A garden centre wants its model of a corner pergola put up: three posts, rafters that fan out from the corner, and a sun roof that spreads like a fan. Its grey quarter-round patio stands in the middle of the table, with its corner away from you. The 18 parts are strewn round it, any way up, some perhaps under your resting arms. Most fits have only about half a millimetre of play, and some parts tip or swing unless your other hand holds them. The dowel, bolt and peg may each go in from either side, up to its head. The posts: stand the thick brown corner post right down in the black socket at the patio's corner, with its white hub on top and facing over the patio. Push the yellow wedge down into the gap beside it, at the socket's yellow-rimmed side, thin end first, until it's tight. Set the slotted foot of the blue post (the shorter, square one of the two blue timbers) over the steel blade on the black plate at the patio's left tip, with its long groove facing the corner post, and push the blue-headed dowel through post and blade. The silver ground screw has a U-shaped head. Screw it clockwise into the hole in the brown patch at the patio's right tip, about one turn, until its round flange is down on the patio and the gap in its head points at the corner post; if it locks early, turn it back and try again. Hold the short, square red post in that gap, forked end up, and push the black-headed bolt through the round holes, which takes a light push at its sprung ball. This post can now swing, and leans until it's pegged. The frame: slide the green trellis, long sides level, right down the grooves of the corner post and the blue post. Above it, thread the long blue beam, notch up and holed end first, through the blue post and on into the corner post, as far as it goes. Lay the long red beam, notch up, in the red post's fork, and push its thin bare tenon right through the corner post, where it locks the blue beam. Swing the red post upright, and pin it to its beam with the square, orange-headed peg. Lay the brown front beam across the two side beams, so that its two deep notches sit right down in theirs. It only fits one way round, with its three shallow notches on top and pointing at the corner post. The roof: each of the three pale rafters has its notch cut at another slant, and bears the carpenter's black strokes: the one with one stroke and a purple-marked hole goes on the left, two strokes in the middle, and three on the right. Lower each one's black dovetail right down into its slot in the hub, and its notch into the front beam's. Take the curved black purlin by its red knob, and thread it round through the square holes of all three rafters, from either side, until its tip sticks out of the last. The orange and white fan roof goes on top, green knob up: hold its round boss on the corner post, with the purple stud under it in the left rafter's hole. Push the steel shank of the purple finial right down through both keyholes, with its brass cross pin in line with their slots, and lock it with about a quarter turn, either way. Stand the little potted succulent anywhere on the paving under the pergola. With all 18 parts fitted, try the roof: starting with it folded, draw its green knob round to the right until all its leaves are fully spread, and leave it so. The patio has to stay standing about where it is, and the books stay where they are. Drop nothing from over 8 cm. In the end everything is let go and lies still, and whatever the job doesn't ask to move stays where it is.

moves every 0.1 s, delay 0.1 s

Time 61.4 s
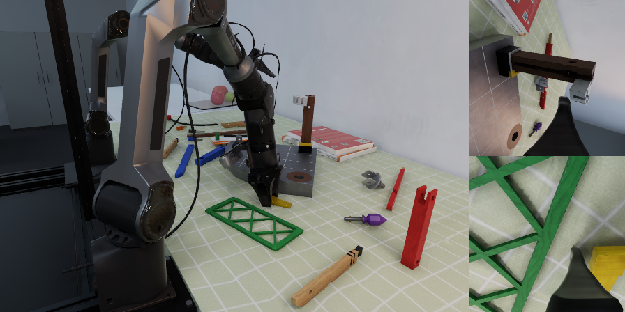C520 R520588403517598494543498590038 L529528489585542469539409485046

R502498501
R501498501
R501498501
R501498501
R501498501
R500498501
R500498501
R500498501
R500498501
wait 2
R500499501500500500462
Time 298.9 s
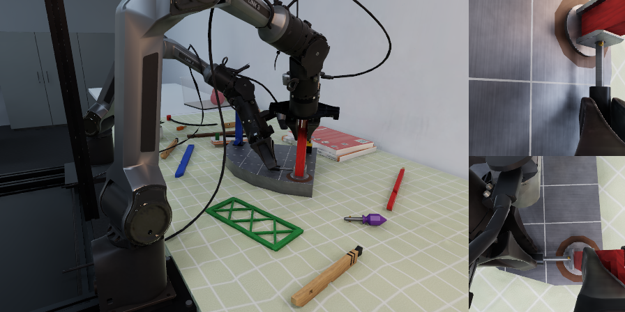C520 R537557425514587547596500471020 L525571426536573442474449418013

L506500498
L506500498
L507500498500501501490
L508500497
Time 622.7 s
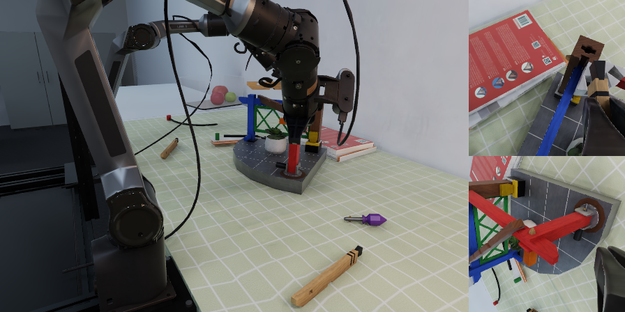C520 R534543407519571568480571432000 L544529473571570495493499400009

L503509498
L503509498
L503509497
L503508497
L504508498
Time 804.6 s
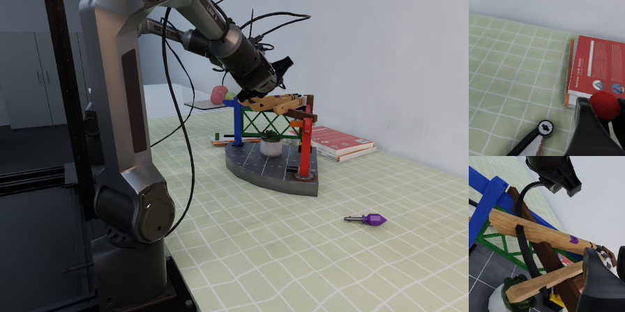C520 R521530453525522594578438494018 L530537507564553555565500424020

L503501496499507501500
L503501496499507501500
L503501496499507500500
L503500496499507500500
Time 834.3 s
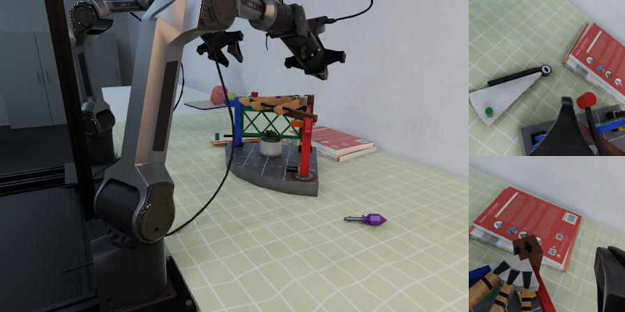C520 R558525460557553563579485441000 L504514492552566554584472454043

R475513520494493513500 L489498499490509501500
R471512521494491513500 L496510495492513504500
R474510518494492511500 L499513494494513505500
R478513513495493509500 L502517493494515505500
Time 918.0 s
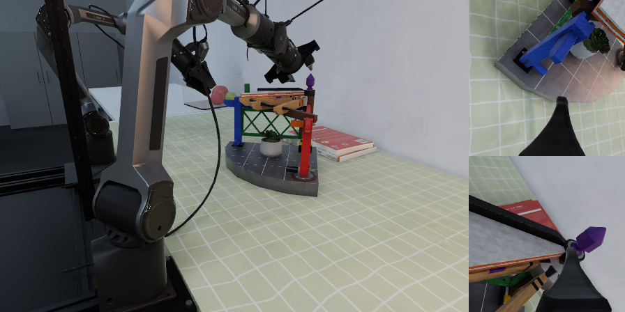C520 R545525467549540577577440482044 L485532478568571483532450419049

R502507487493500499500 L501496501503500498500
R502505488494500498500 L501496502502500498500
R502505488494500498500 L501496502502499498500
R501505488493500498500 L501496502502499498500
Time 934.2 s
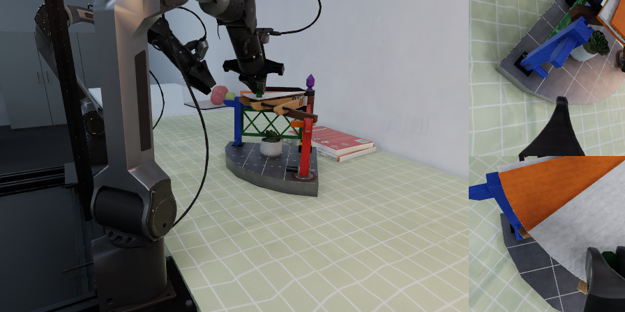C520 R514534452526575560591501459014 L485531479569571484530452418049

R503501494
R503501495
R503501495
R503501494
R503501495
R503501495
R503501494
R503501495
R503501495
R503501495
R509501488498503500500
R514501481498504500500
R518502477498506500500
R520501477499506500500
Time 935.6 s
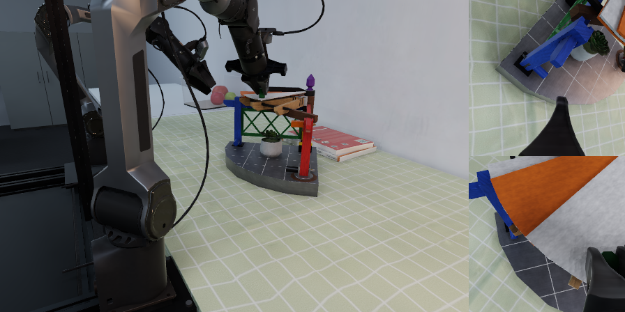C520 R517534449528576559590501456014 L485531479569571484530452418049

R520501479499506500500
R521501480499506500500
R522500482499506500500
R522500483500507500500
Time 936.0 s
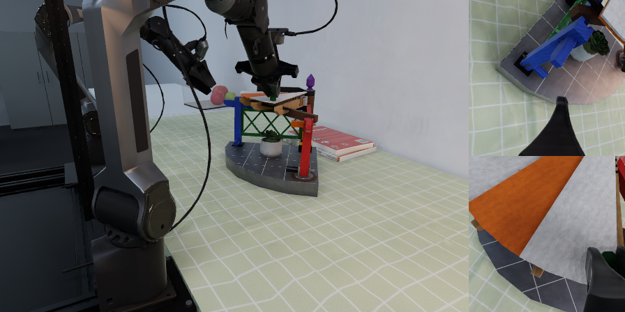C520 R523534443532576556586501450013 L485531479569571484530452418049

R523500484500507500500
R524499485499507499500
R522499487499506499500
R520499489500505500500
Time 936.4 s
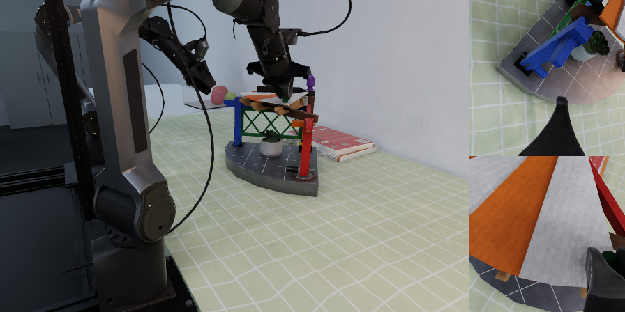C520 R530534438536576554582501443013 L485531479569571484530452418049

R518499491499504499500
R517499493499503499500
R515499494499503499500
R516499494499503499500
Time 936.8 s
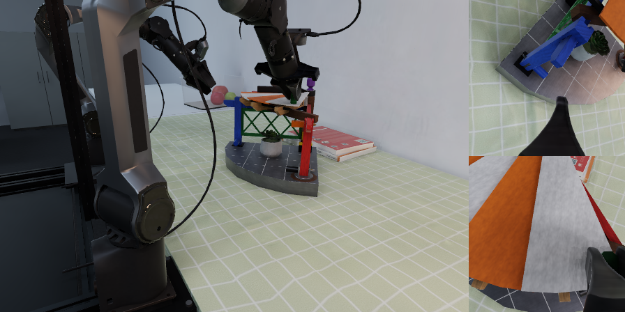C520 R534535436538576552580502440013 L485531479569571484530452418049

R515498495
R515498495499502499500
R513498496
R512498496499502499500
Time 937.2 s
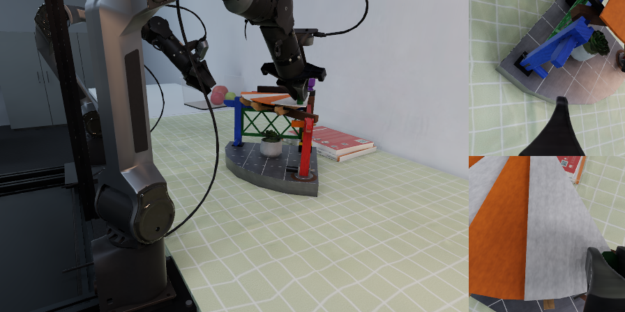C520 R537535435539576551578502438013 L485531479569571484530452418049

R512498497
R512498497
R510498497
R507498498
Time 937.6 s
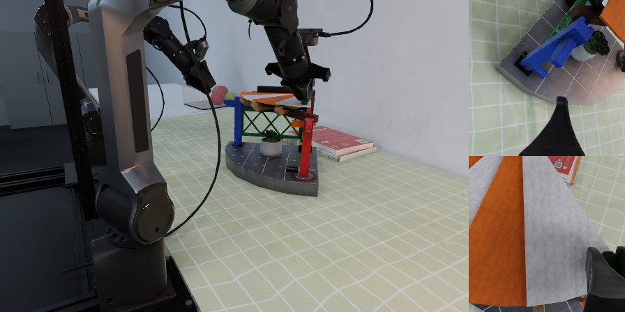C520 R540535434540576551577502436013 L485531479569571484530452418049

R505498499
R505498499
R505498499
R505498499
R505498499
R504498499
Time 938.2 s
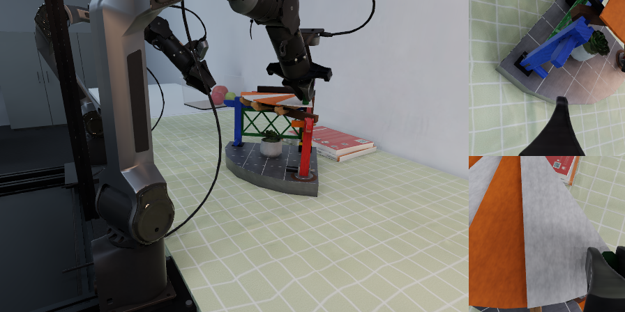C520 R541535434540576550577502436013 L485531479569571484530452418049

R503499499
R503499499
R502499499
R502499499
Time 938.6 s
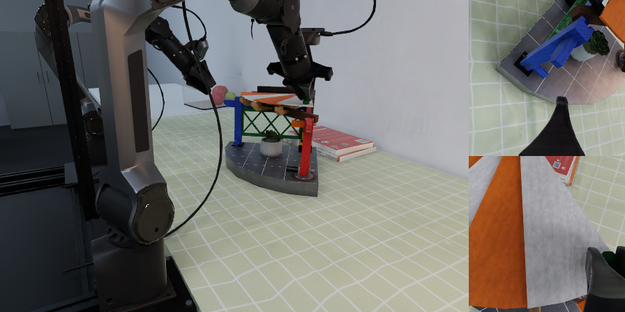C520 R541535434540577550577501436013 L485531479569571484530452418049

R502500499
R502500499
R502500499
R503499499
R503500499
R502499499
R504499499
R506500498
R508499498
R509499497
R508499498
R508500498
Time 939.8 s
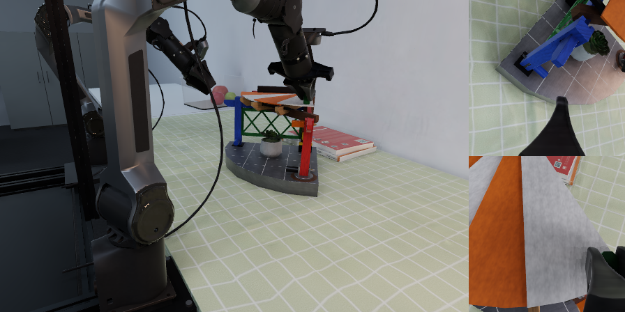C520 R541534434539577550578502437013 L485531479569571484530452418049

R508499498
R508499498
R508499498
R508499498
R508499498
R507499498
R507499498
R506499498
R506499498
R506499498
R506499498
R507499498
R506499498
R506499498
R506499498
R506499498
R503499499
R501498499
R499498500
R497498500
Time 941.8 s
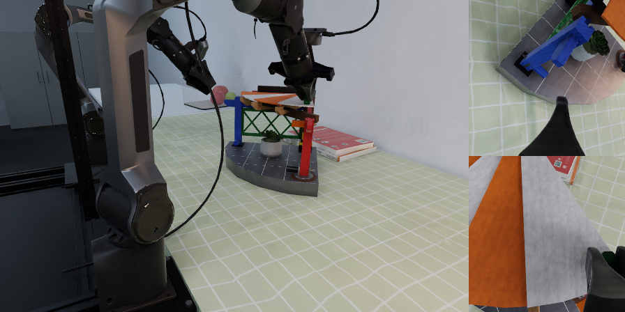C520 R541535434539577550578502437013 L485531479569571484530452418049

R497498500
R497499500
R497498500
R497498500
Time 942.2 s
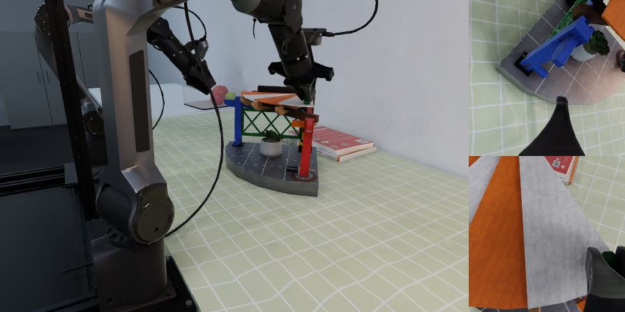C520 R541535434539577550577502436013 L485531479569571484530452418049

R497498500
R497498500
R497498500
R497498500
R498498500
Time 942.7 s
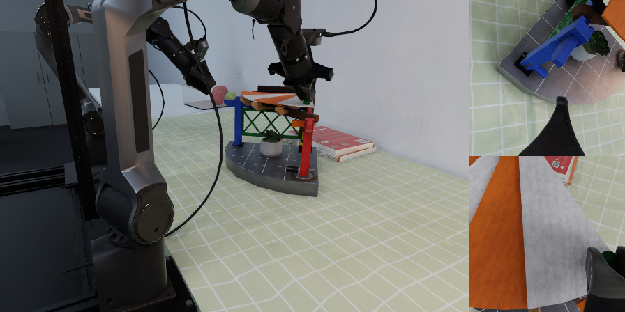C520 R541535434540577550577502436013 L485531479569571484530452418049

R498499500
R498499500
R498498500
R498498500
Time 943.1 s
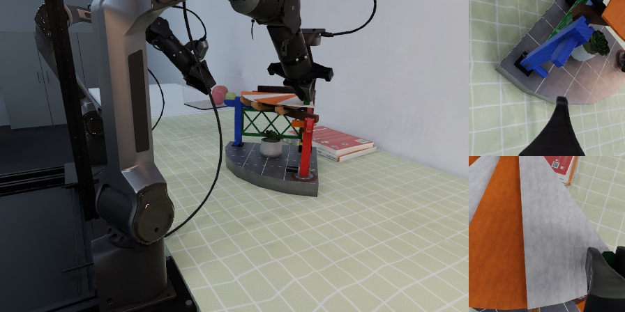C520 R541535434540577550577501436013 L485531479569571484530452418049

R498498500500500500527
R498498500500500500527
R497499502500500501516
R492499504
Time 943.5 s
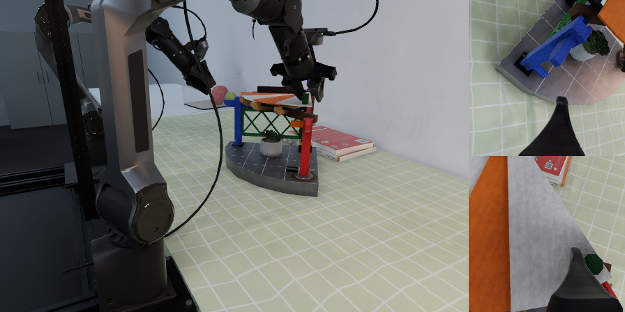C520 R543535432543576548576498435039 L485531479569571484530452418049

R491499505502499503500
R491499506502499503500
R491499505502499503500
R491499505502499503500
R491499505502499503500
R489494504502499503500
R488488503502499503500
R487480501502499503500
R486472500501499503500
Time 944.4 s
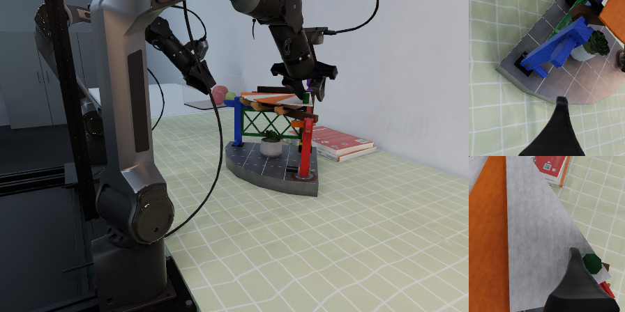C520 R543534432543576548576498435040 L485531479569571484530452418049

R482472498503500505500
R479474496505502507500
R473484494510504511500
R468492494515506515500
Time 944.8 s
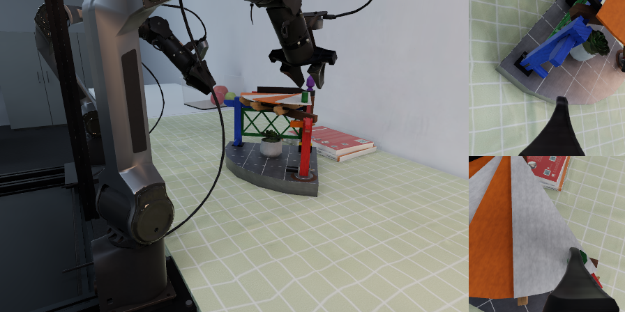C520 R542527431543576549576498435040 L485531479569571484530452418049

R464499494517508518500
R464502495518509519500
R466501495519510519500
R468501494519510518500
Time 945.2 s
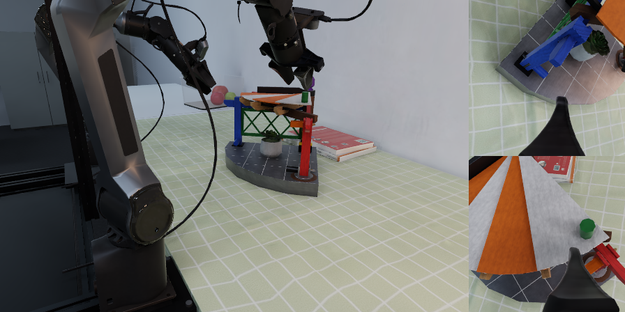C520 R533526426538573556567520428040 L485531479569571484530452418049

R469501493519510517500
R470501493518511517500
R472501493518511517500
R474502492518511518500
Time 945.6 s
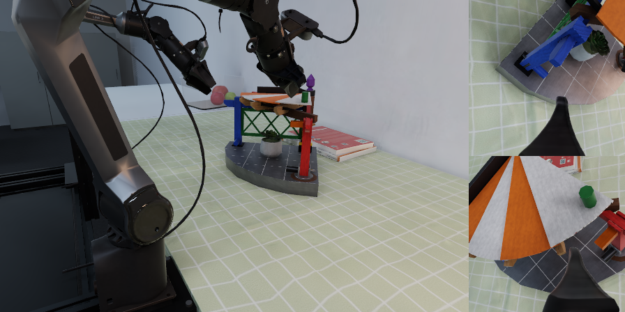C520 R526527422536568564552542426040 L485531479569571484530452418049

R476502492517511517500
R478502494515510515500
R481501496513508512500
R486499499509505509500
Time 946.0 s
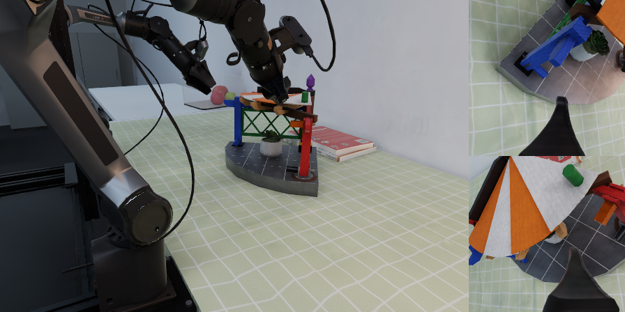C520 R521528418536563569534559427040 L485531479569571484530452418049

R487499500508503508500
R488499501507503508500
R487500500508503508500
R487501500508504508500
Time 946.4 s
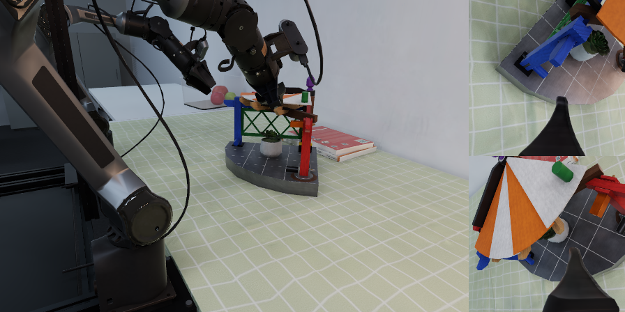C520 R520529416537561570527565429040 L485531479569571484530452418049

R487501499508504508500
R487500500507503508500
R489498503506501506500
R490497505505500505500
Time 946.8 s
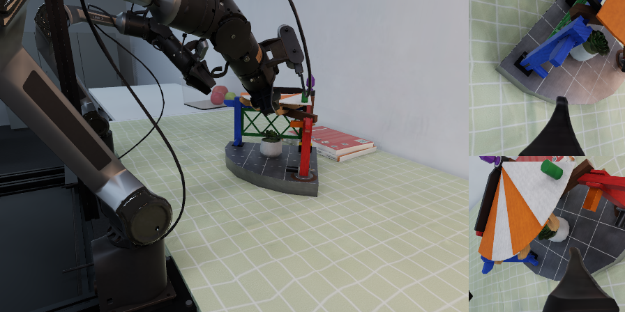C520 R519530414539559571520569431040 L485531479569571484530452418049

R491496506504499504500
R491496506503499504500
R491497506503498504500
R491497506503498504500
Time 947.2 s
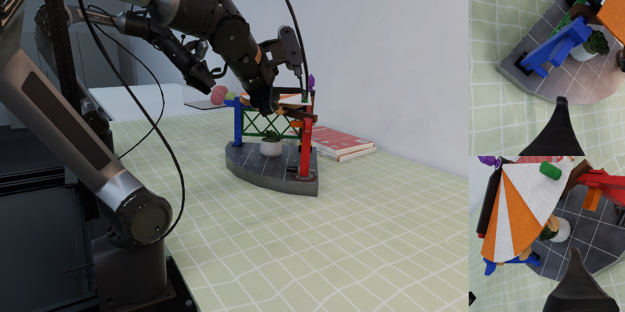C520 R519530413539559571518571432040 L485531479569571484530452418049

R491496506503498503500
R490497506503498503500
R490497506503498503500
R490497506503498503500
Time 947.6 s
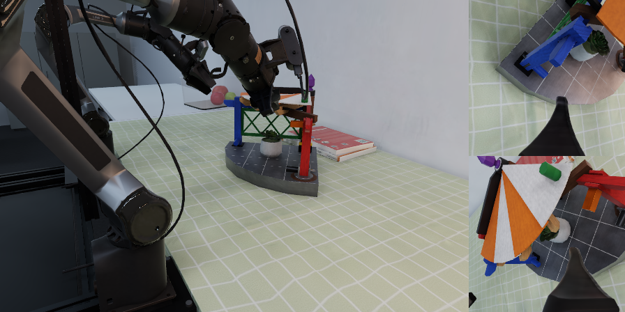C520 R519530413539558571518571432040 L485531479569571484530452418049

R490497506503498504500
R490497506502497504500
R490497506502497504500
R490497506503497504500
R489497507503497504500
R489497507502497504500
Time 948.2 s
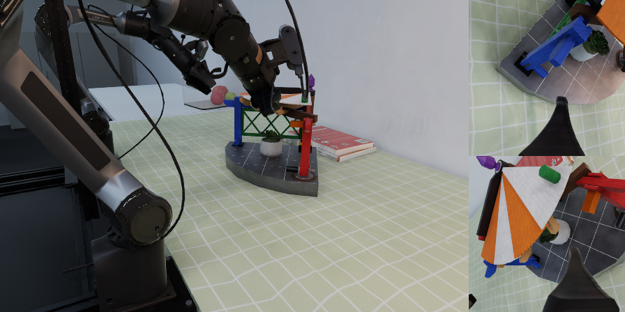C520 R520529413540558571518571432040 L485531479569571484530452418049

R489498507502497504500
R489498507502497504500
R488498507502497504500
R488498507502497504500
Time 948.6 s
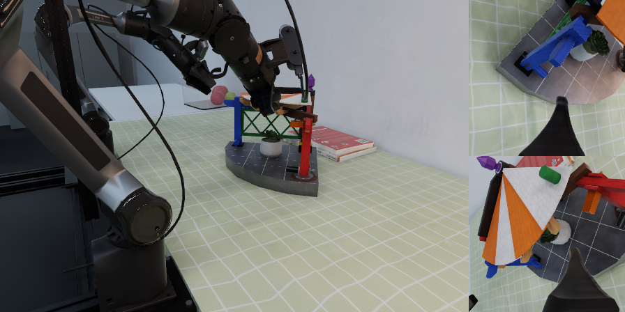C520 R520529413540558571517571432040 L485531479569571484530452418049

R489497507502497504500
R489497507502497503500
R489497507502497503500
R489497507502497503500
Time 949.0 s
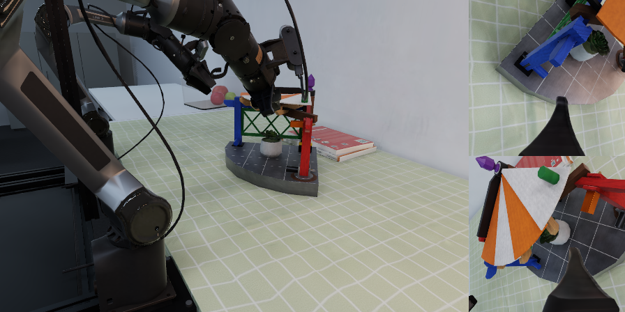C520 R520530413540558571517571432040 L485531479569571484530452418049

R489497507503497503500
R489497507503497503500
R489497507503497503500
R489497507503497503500
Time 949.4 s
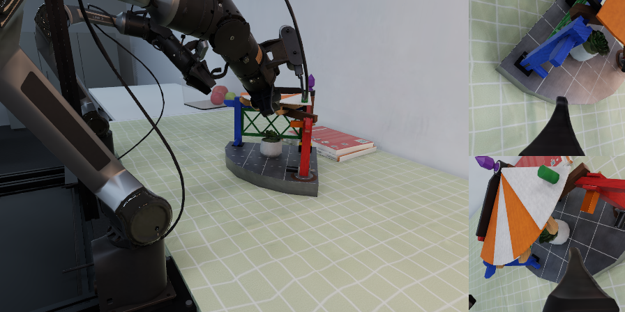C520 R520530413540558571517571432040 L485531479569571484530452418049

R489497507503497503500
R489497507502497503500
R489497507502497503500
R490497507503497504500
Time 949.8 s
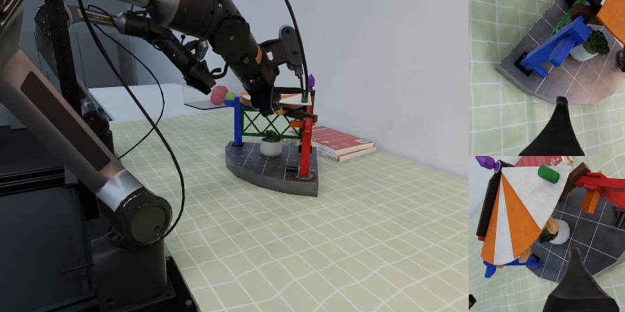C520 R520530413540558571517571432040 L485531479569571484530452418049

R490496507503497503500
R489497507502497503500
R489497507502497504500
R489497507502497504500
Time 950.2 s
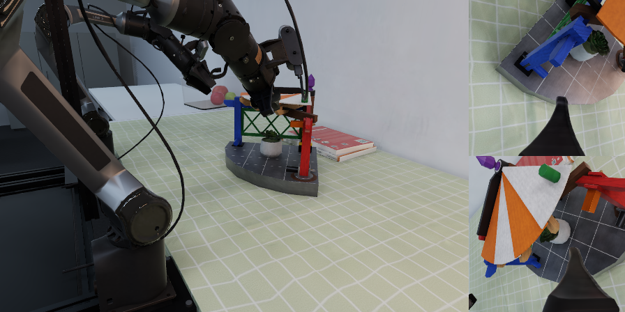C520 R519530413540558571517571432040 L485531479569571484530452418049

R489497507503497503500
R489497507503497503500
R489497507502497503500
R489497507502497503500
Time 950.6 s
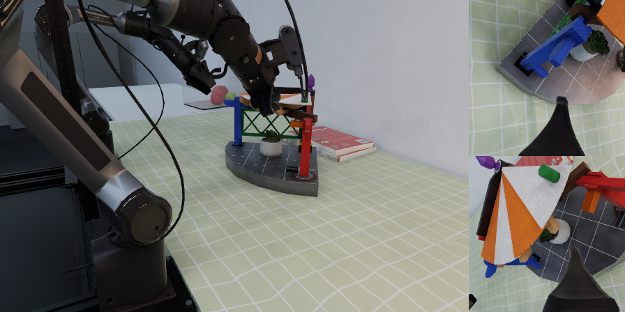C520 R519530413540558571517571432040 L485531479569571484530452418049

R489497507502497503500
R490497507503497503500
R490497507503497503500
R490497507502497503500
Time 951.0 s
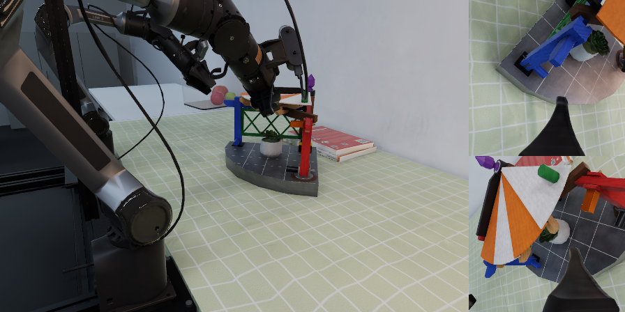C520 R519530413540558571517571432040 L485531479569571484530452418049

R489497507502497504500
R489497507503497504500
R489497507503497504500
R489497507502497503500
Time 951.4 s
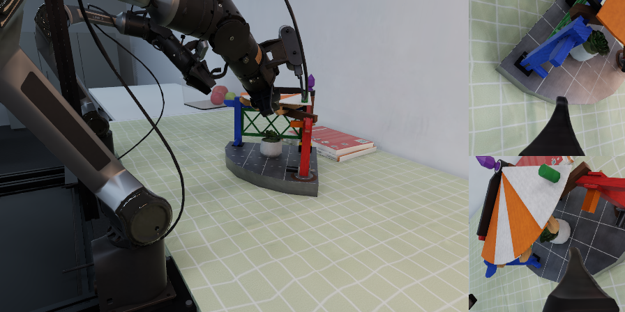C520 R519530413540558571518571432040 L485531479569571484530452418049

R490497507502497503500
R490497507502497503500
R490497507502497503500
R489497507502497503500
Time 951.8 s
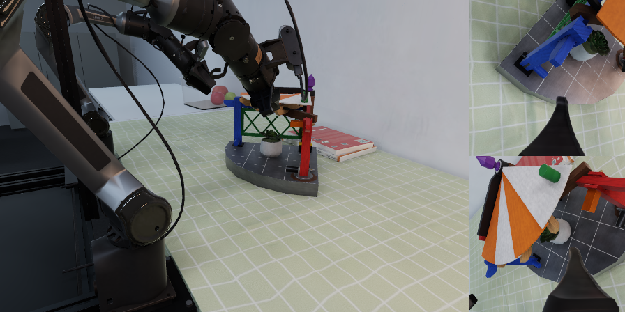C520 R519530413540558571517571432040 L485531479569571484530452418049

R489497507502497503500
R490497507503497504500
R490496507503497504500
R489497507502497503500
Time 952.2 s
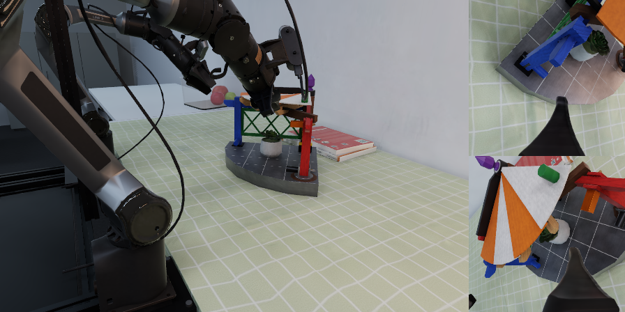C520 R519530413540558571518571432040 L485531479569571484530452418049

R489497507502497503500
R489497507502497503500
R490497507502497503500
R490496507503497504500
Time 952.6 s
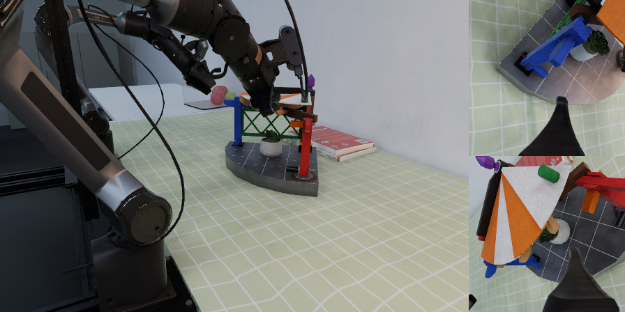C520 R519530413540558571517571432040 L485531479569571484530452418049

R490496507503497504500
R489497507502497503500
R489497507502497503500
R489497507502497503500
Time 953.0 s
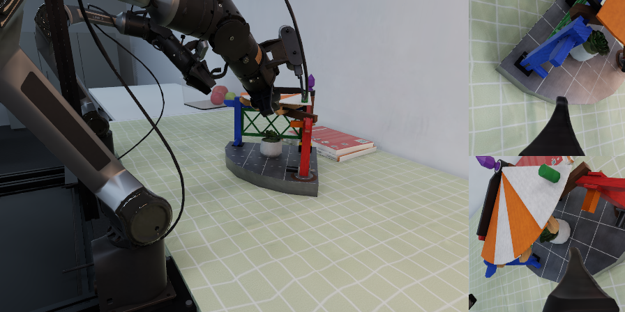C520 R519530413540558571517571432040 L485531479569571484530452418049

R490497507503497503500
R490496507503497503500
R490497507502497503500
R489497507502497504500
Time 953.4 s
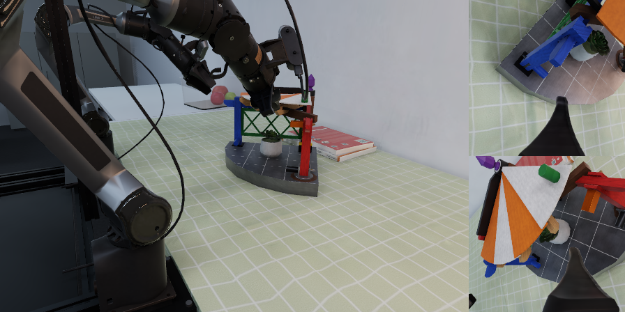C520 R519530413540558571518571432040 L485531479569571484530452418049

R489497507503497504500
R489497507503497504500
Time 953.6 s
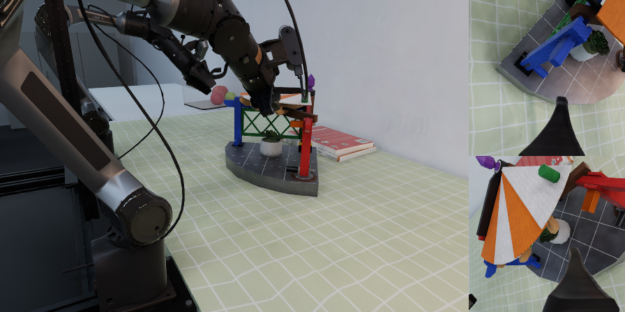C520 R519530413540558571517571432040 L485531479569571484530452418049

done
